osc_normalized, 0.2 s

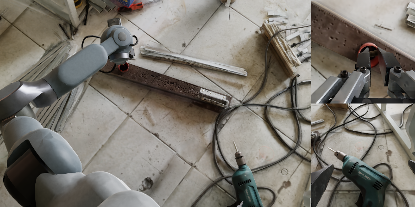R 301 -205 229, 80 14 -58, 16 -99 -3, 101. L 384 477 87, 10 13 -99, 82 -57 1, 12. Camera 110 35 1441, 17 17 -97, 70 -71 0

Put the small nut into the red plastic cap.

[0.000, 0.000, 0.000, 0.000, 0.000, 0.000, -1.00, -0.023, -0.021, 0.002, 0.008, 0.002, -0.004, 1.00]
